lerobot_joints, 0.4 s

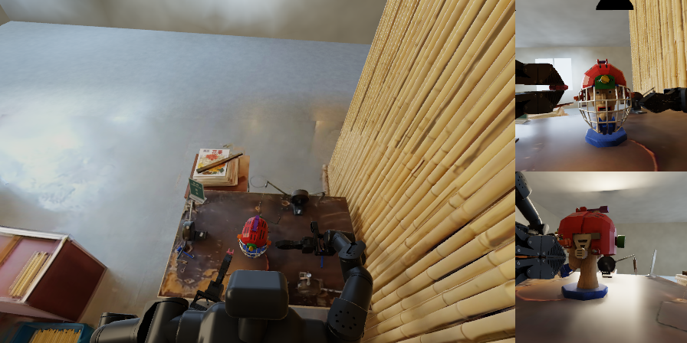R joints -64 -33 108 -38 -114 50 83, 440 -106 93, -4 100 0, 0 0 -100, 0. L joints 2 61 -76 -138 -66 65 20, 338 127 152, 97 -26 1, 2 5 -100, 8. Camera -99 -3 1261, 66 1 -75, 5 -100 2
{"right_j1.pos": -64.5, "right_j2.pos": -33.3, "right_j3.pos": 108.0, "right_j4.pos": -38.2, "right_j5.pos": -113.6, "right_j6.pos": 49.8, "right_j7.pos": 83.2, "right_grip.pos": 0, "left_j1.pos": 1.9, "left_j2.pos": 60.9, "left_j3.pos": -76.3, "left_j4.pos": -137.9, "left_j5.pos": -66.3, "left_j6.pos": 65.2, "left_j7.pos": 20.3, "left_grip.pos": 7}

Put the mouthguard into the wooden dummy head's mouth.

{"right_j1.pos": -64.5, "right_j2.pos": -33.3, "right_j3.pos": 108.1, "right_j4.pos": -38.3, "right_j5.pos": -113.6, "right_j6.pos": 49.8, "right_j7.pos": 83.2, "right_grip.pos": 0, "left_j1.pos": 5.5, "left_j2.pos": 60.3, "left_j3.pos": -73.0, "left_j4.pos": -134.6, "left_j5.pos": -57.5, "left_j6.pos": 63.1, "left_j7.pos": 30.2, "left_grip.pos": 0}
